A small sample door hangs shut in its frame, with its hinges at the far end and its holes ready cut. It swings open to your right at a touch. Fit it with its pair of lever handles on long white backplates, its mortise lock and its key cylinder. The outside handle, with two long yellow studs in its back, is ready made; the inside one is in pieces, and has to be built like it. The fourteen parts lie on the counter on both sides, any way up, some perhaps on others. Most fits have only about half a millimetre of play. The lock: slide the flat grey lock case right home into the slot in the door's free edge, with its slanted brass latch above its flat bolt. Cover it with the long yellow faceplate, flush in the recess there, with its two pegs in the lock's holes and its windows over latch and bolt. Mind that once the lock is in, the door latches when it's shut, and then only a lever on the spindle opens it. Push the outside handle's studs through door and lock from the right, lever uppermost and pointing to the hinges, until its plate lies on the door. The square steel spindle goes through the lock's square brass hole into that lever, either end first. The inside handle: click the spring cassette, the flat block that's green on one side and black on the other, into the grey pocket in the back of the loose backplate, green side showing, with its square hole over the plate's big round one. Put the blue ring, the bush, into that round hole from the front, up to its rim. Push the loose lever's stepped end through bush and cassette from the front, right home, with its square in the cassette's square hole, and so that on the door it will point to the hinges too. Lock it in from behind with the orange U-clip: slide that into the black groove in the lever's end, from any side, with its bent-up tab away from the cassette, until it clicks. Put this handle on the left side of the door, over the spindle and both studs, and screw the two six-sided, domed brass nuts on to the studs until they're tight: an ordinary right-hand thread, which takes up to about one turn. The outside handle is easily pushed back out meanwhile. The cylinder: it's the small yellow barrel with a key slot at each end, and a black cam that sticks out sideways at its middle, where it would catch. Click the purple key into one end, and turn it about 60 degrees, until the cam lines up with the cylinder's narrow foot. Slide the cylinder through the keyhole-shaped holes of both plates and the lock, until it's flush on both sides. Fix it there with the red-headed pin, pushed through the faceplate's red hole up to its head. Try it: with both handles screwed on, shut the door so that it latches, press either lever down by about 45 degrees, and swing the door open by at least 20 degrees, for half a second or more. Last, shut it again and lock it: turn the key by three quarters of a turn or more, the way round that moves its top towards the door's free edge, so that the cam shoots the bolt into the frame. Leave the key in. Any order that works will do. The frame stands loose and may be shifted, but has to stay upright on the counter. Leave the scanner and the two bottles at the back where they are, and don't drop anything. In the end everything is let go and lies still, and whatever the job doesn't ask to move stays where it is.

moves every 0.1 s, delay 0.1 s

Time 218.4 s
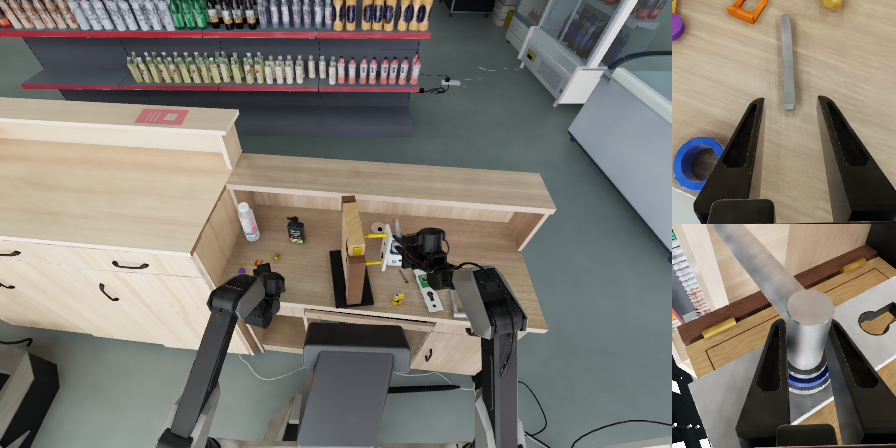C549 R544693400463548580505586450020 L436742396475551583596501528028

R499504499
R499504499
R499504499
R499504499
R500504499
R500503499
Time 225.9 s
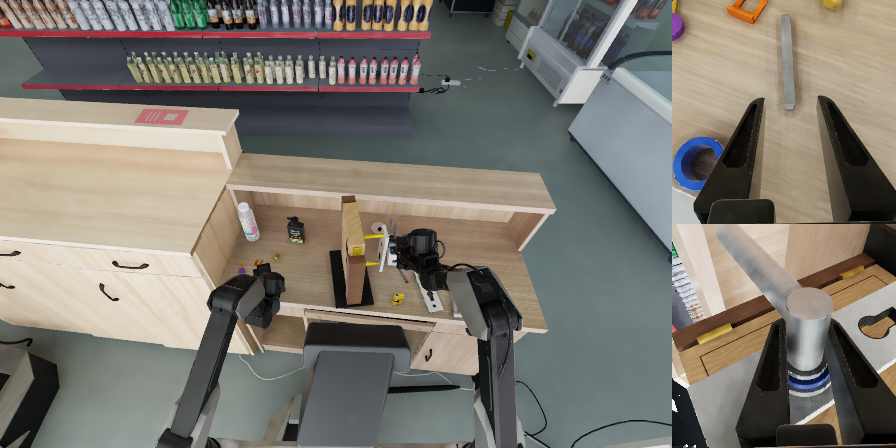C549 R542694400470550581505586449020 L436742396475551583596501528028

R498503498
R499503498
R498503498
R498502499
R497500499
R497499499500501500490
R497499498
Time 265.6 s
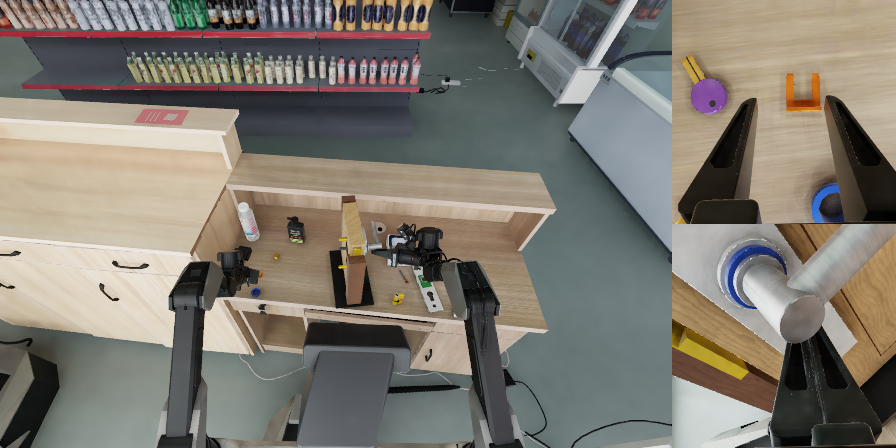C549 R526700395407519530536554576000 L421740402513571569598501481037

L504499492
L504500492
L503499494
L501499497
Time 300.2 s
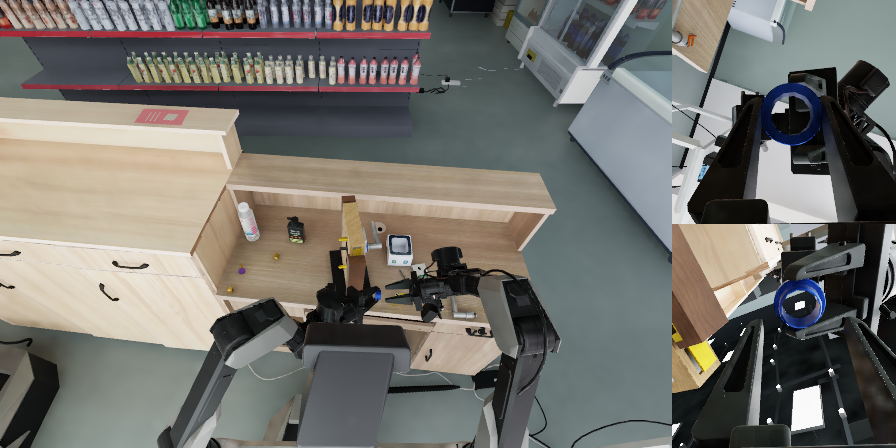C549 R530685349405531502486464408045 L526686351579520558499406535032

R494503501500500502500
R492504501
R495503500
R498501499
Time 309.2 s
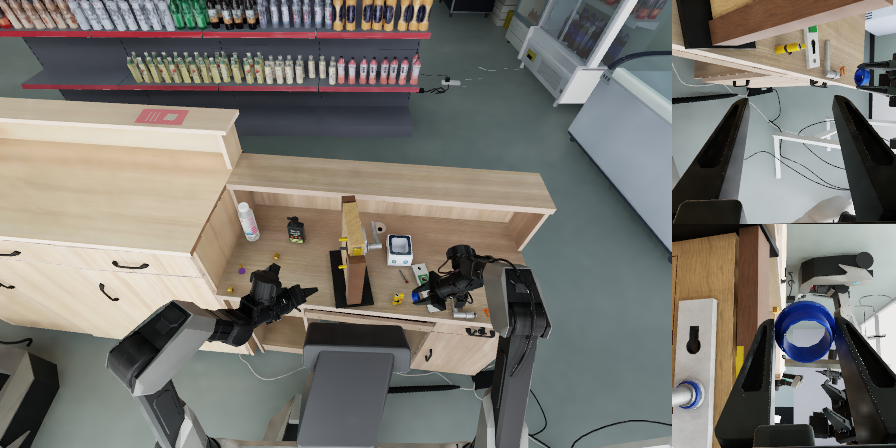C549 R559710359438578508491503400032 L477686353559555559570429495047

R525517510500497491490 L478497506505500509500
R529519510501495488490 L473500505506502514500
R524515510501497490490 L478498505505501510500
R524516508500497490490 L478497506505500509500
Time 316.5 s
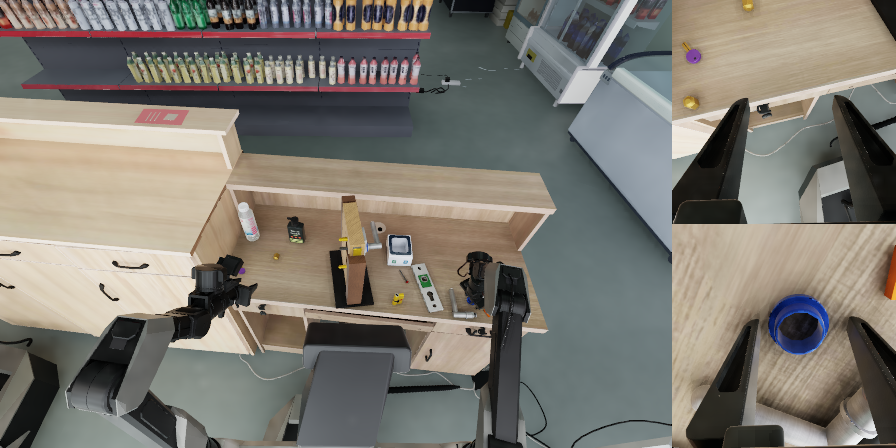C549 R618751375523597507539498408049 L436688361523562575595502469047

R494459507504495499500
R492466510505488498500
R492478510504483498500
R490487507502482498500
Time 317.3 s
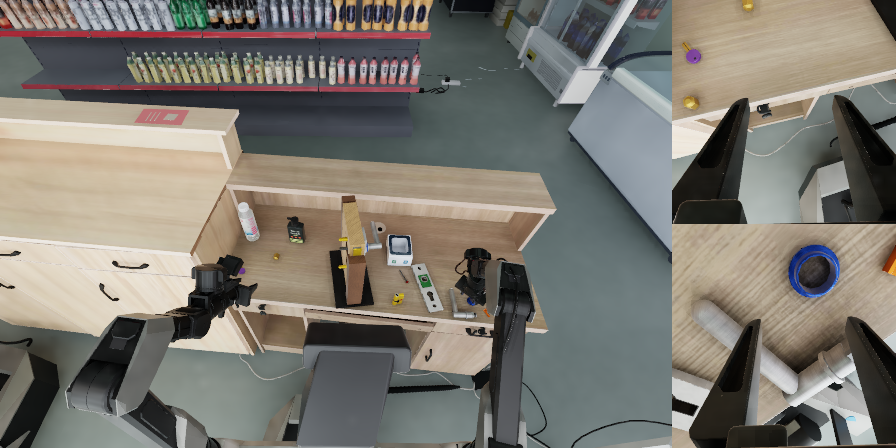C549 R611742375520597514575494434044 L436688361523562575595502469047

R490489507502482499500
R491489507503483499500
R490489507503483499500
R490488507503482498495
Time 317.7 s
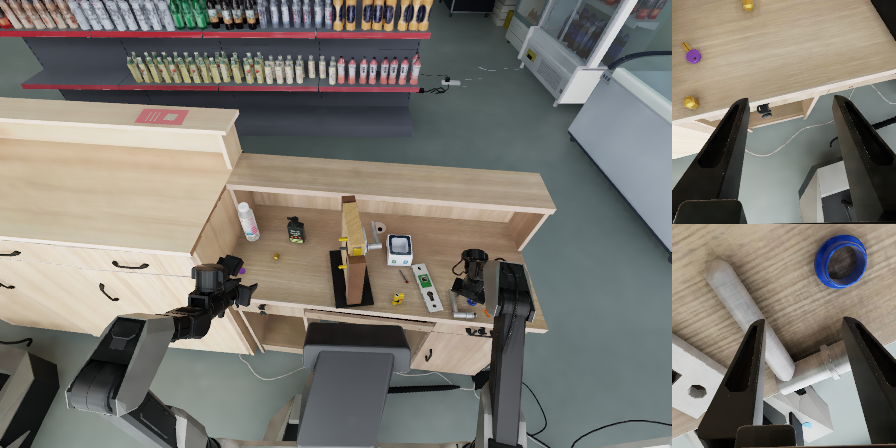C549 R608742375517597517589493455041 L436688361523562575595502469047

R489489507503482499495
R493489507503490500500
R495489507503491499500
R493489508503487498500
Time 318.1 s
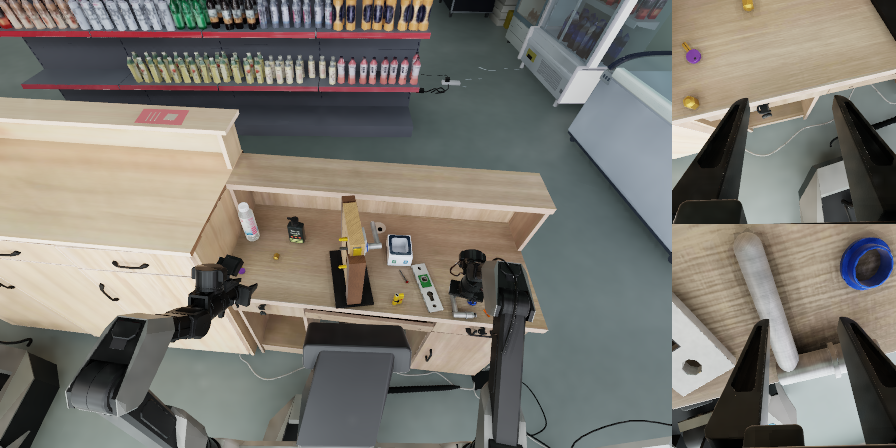C549 R605742375514597518595492470038 L436688361523562575595502469047

R493490507503489499500
R493490507503488500500
R493490507502486499500
R494489507503489499500
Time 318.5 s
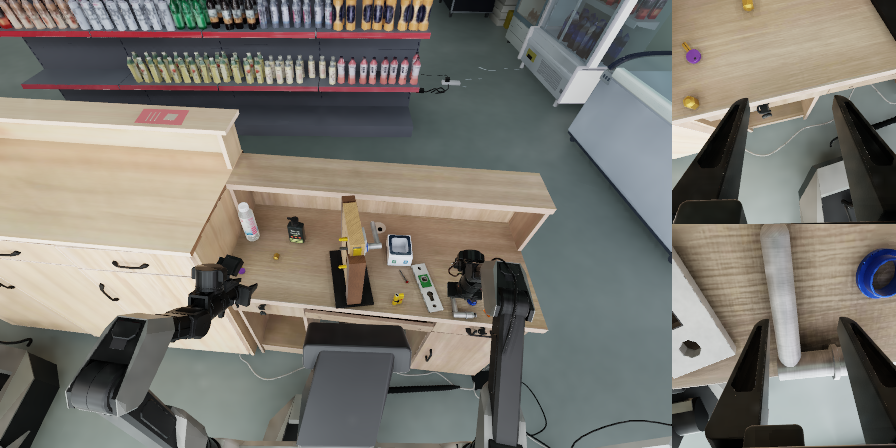C549 R603742375511597520599491488038 L436688361523562575595502469047

R496489508503495500500
R499490507503499500500
R499490508504500499500
R499491508504500499500
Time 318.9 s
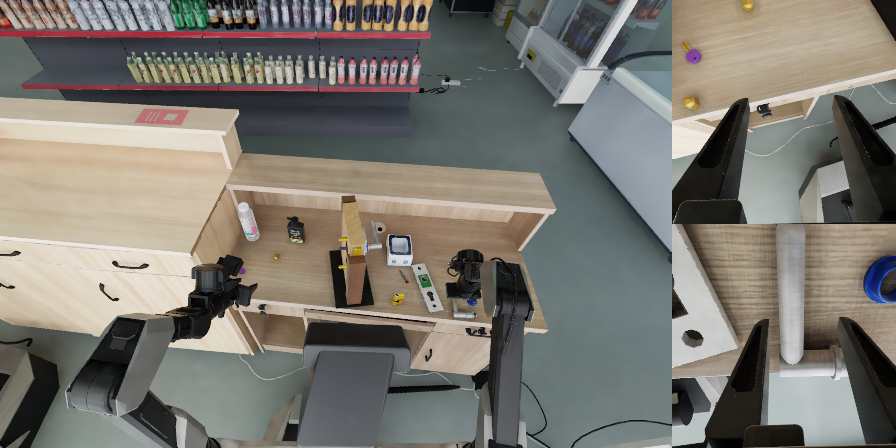C549 R602742375510598520599491492038 L436688361523562575595502469047

R499491507504499500500
R500492505
R501495503
R501498501
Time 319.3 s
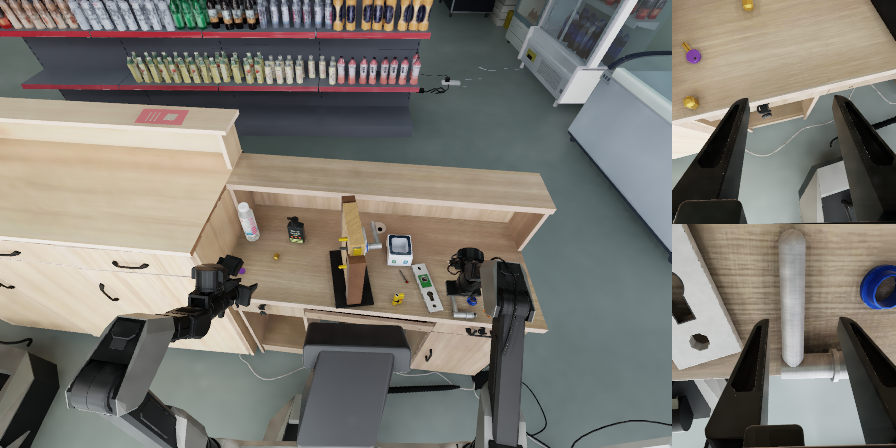C549 R602739377511597523599491492038 L436688361523562575595502469047

hold
hold
hold
R500509502
R499516504500501499500
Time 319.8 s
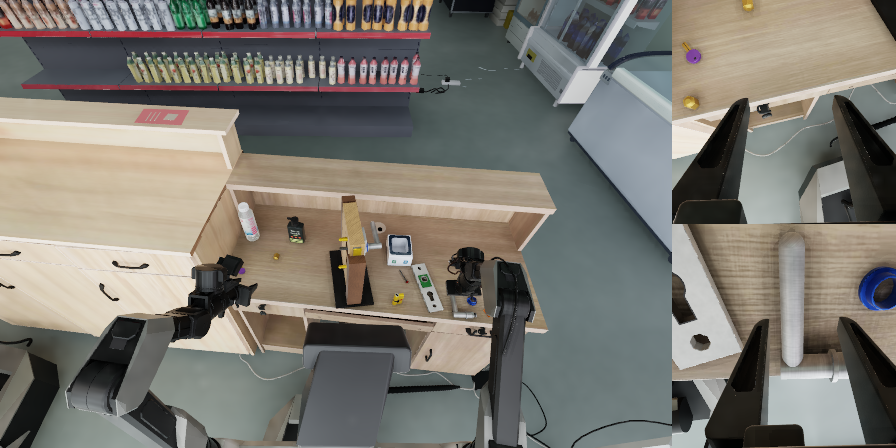C549 R602740378511596524599491492038 L436688361523562575595502469047

R499516502
R499516501
R499514502
R499513502
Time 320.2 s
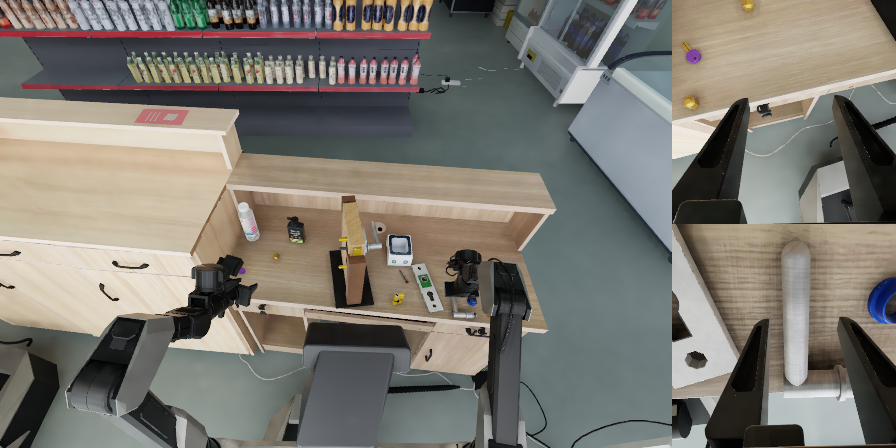C549 R602745378511597523599491492038 L436688361523562575595502469047

R499512501
R500511501
R500510501
R500510501
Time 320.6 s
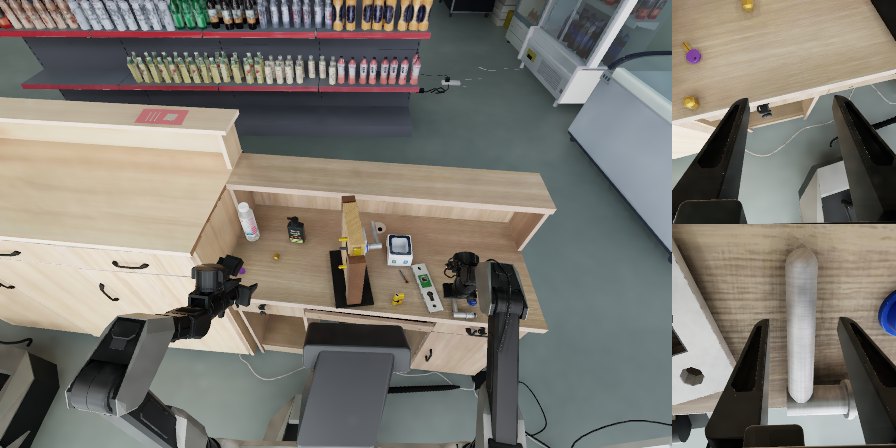C549 R601748379511597523599491492038 L436688361523562575595502469047

R500510501
R500507500
R500504500
R500502500499500500476
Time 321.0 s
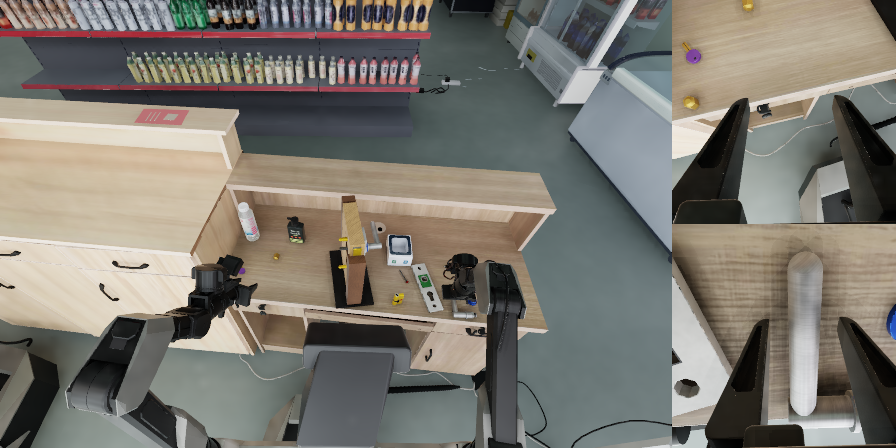C549 R602750379511597523599491492038 L436688361523562575595502469047

R500502500499500500476
R500502500500500500487
R500502500
R500502500
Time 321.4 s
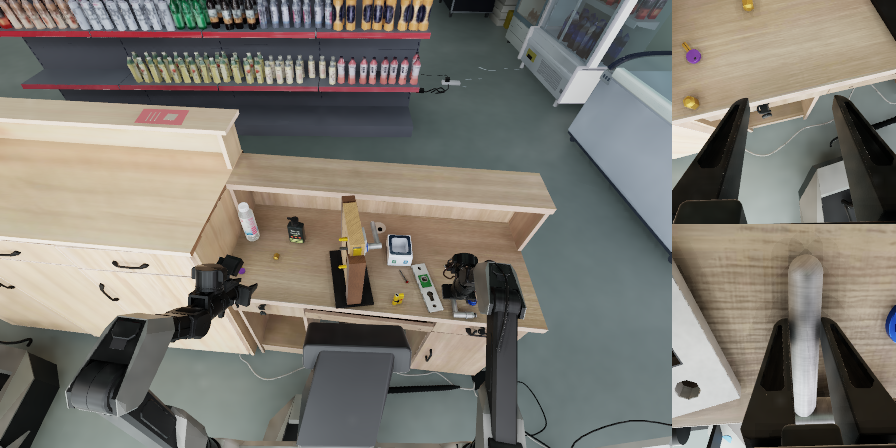C549 R602750379511597523599491492017 L436688361523562575595502469047

R500502500
R500502499499500500484
R500502499
R500502499
R500502499
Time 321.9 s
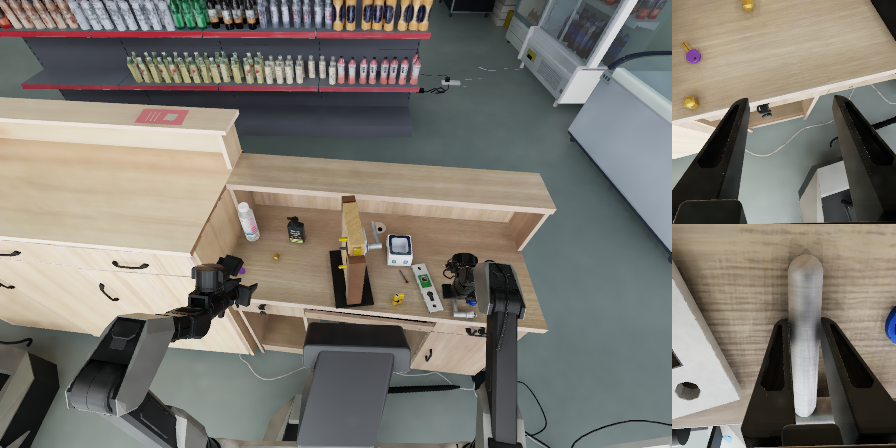C549 R602750379511597523599491492017 L436688361523562575595502469047

R500502499
R500502499
R500502499
R500502499
R500502498
R500502499
R500502499
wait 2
R500487499 L512503498503506504500
R500473499 L524506495506512507500
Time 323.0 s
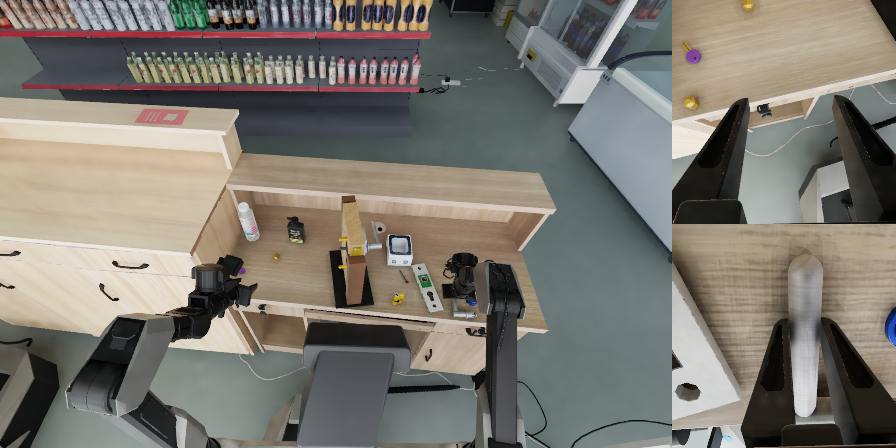C549 R602750379511597522599491492017 L436688361522561576595505468047

R490465495501506500490 L530508493506514508500
R480460498505511501490 L528509493505513508500
R478467498504507501490 L520506495504509506500
R476473495503508501490 L520506494504509506500
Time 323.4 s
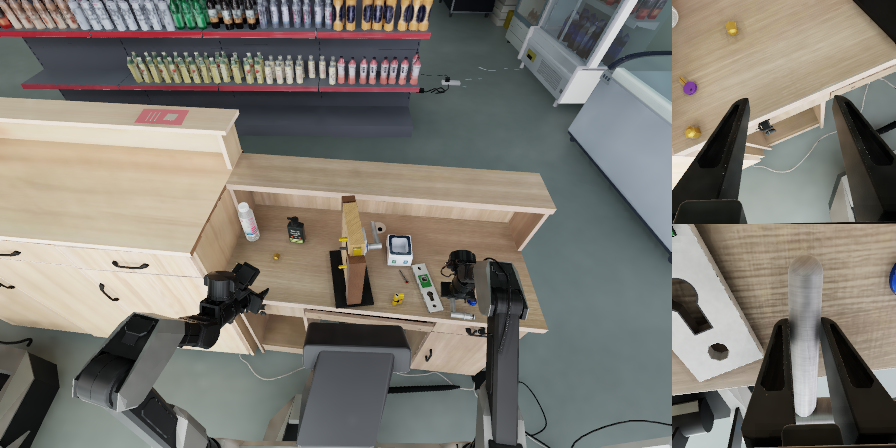C549 R596741376511597520598492482017 L446690358529557577587518454047

R472476492503513501490 L524506494506511507500
R476480494503508501490 L520506495504509505500
R474478494504508501490 L520507494503509506500
R472477491504514502490 L523506495506511508500
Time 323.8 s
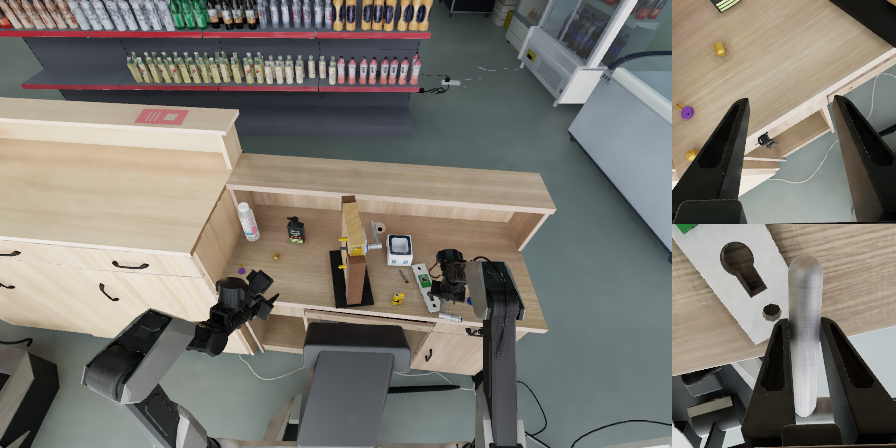C549 R586737371514597518592494461017 L454692356535553577577531444047

R476480495503508502490 L520505495504509505500
R475479495503508501490 L519507494504509506500
R472479491503514501490 L523505495506511508500
R475481494503508502490 L519506495503509505500
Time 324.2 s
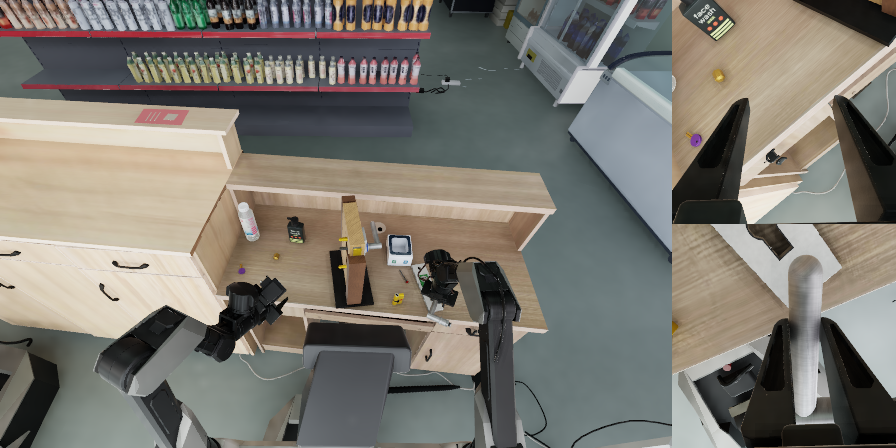C549 R577733368516597516584495446017 L461693355540551576566542438047

R474480494504507502490 L519506495504509505500
R472478492504513502490 L523506494506511508500
R475480494503508502490 L519507494504509506500
R473480495504508502490 L520505495504509505495
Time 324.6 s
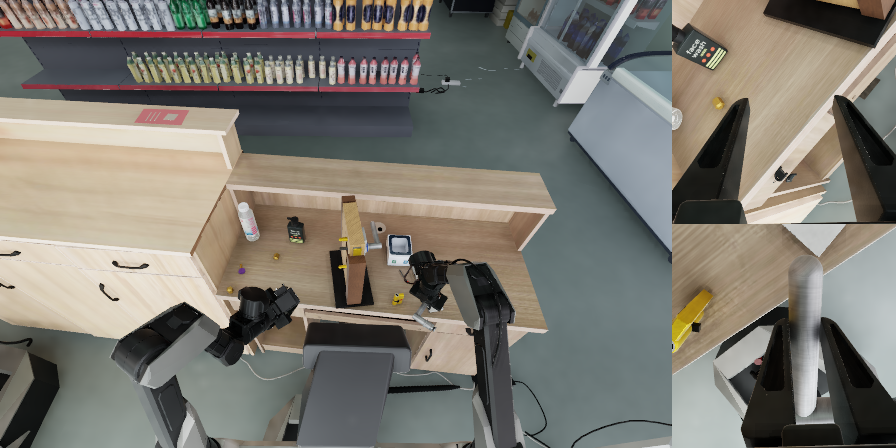C549 R567729364516598515577497436017 L468695353545549574555551433047

R471478493504513503490 L523504495506511507495
R475481494503508503490 L520504496505508505500
R474480495504508502490 L520504496505508506500
R471479492504513502490 L524505495506511508500
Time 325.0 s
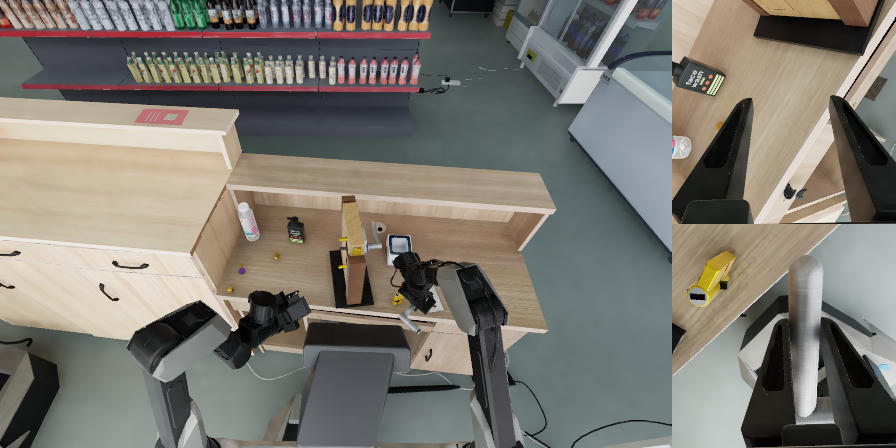C549 R558725360517598513561500421017 L476697350550548572539562432042

R474481494503508503490 L520504496504509505500
R473482493503508503490 L519504496505509505500
R471481491503514503490 L523504496507511507500
R475484493503508502490 L520504496504509505500
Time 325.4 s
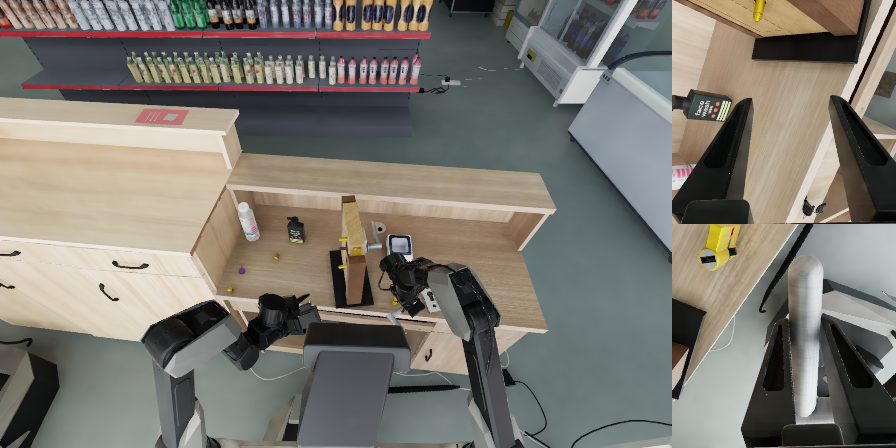C549 R549721356517598512548502412017 L482699349555547569525570433042

R487489499 L521504495504509505500
R497493501 L526505494507512508500
R500494503 L531507492507515509500
R500493503 L531507493507514509500
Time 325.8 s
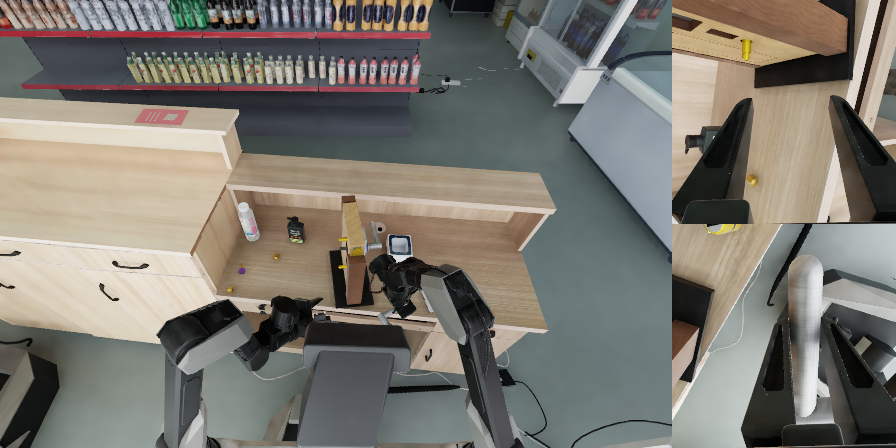C549 R545720355517598513548503412017 L491701346561547564507577437042

R500493503 L530505494508514509500
R500493503 L530506493508514509500
R500494502 L530506493507514508500
R500495501 L530506493507514509500
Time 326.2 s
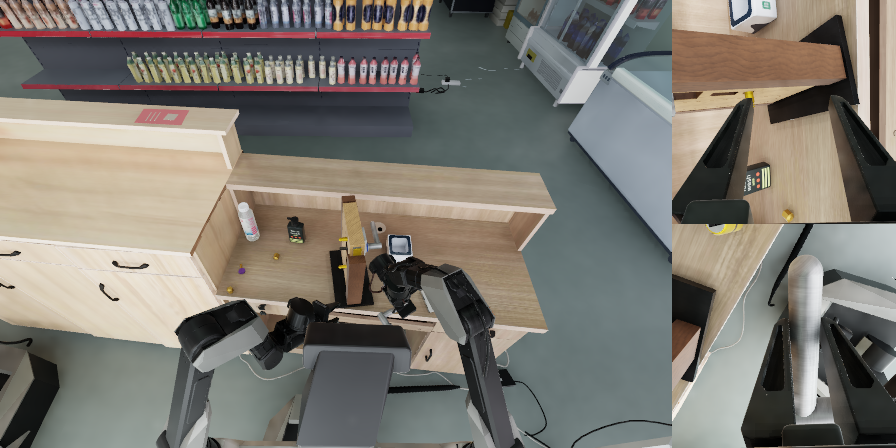C549 R545719356517598513548504412017 L502703344566548557485584447042

R500497501 L530506493508514509495
L530505493508514508495
L530506493507514509500
L530506494507513509500
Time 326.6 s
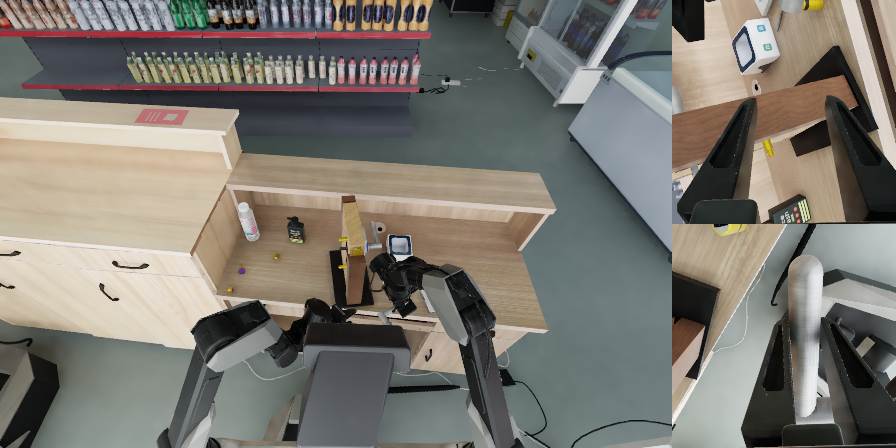C549 R545718356517598514547505412017 L514706341570552549463585464038

L530505495507512507500
L527506496506511506500
L523506497505509505500
L518506500503505503500
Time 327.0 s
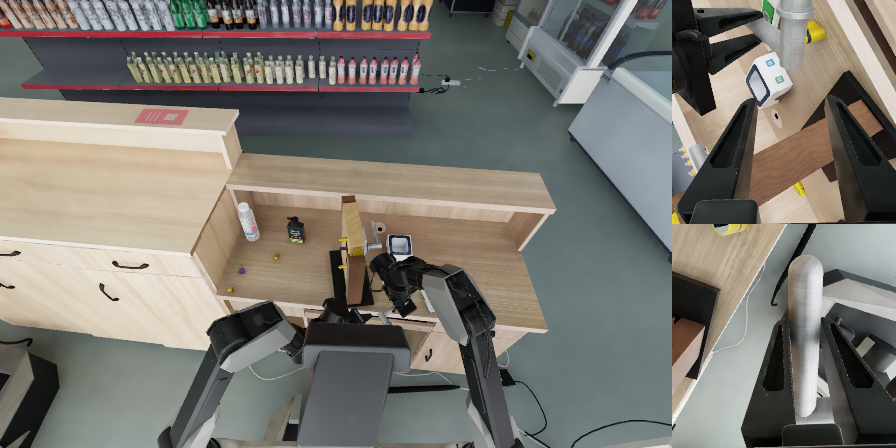C549 R545718356517598514547505412017 L522708340572553544452584476038

L514506501501503501500
L511506502
L509505502
L508504502500501501500
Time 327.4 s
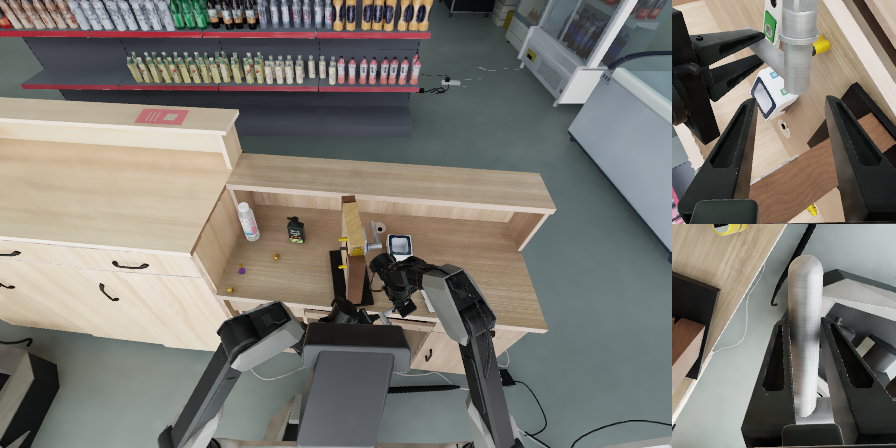C549 R545718356517598514547505412017 L526710341572554543451584478038

L508504501
L509504501501502501500
L508504500
L505502500
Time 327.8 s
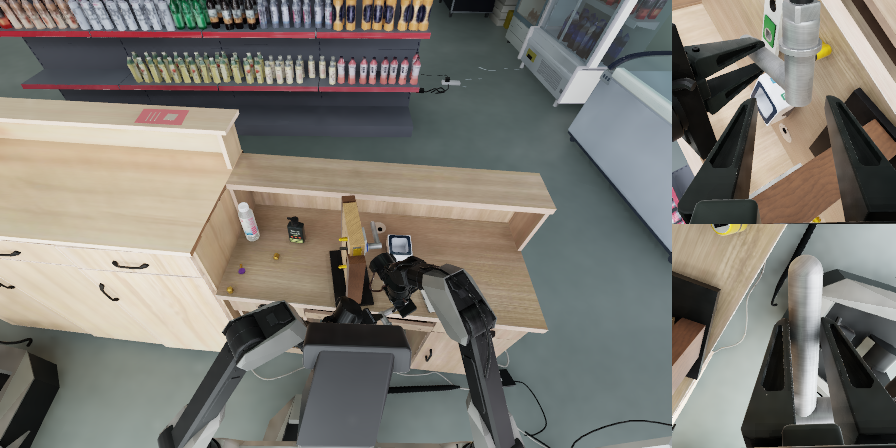C549 R545718356517598514547505412017 L528712342572554543450584479038

L503501499
L502500499
L502500499
L502500499
L502500499
L502501499
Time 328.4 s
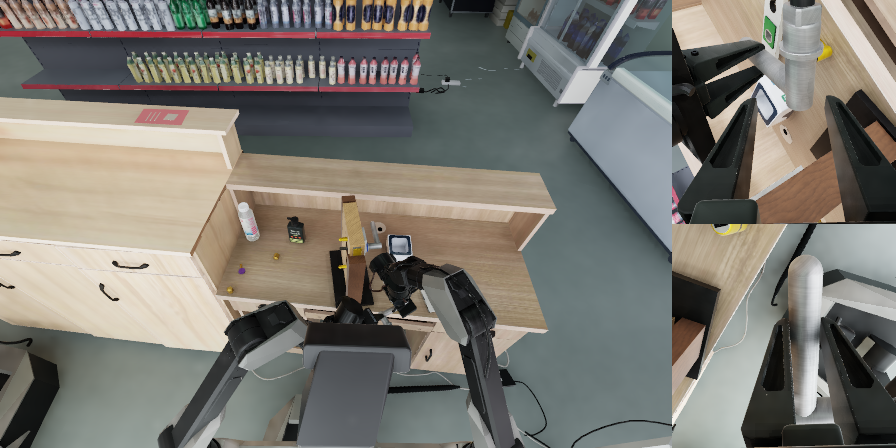C549 R545718356517598514547505412017 L529712342572554543450584479038

L501501499
hold
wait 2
L500502502501500499500
L501504505
